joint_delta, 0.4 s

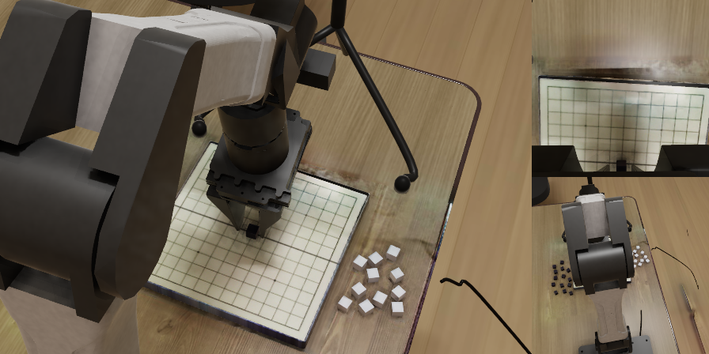R joints 1 100 62 -39 -1 -1, 306 7 35, 22 1 -98, 3 -100 0, 23. Camera -99 -167 697, 56 22 -80, 36 -93 0

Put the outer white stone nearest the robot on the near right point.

R377432510428515548493
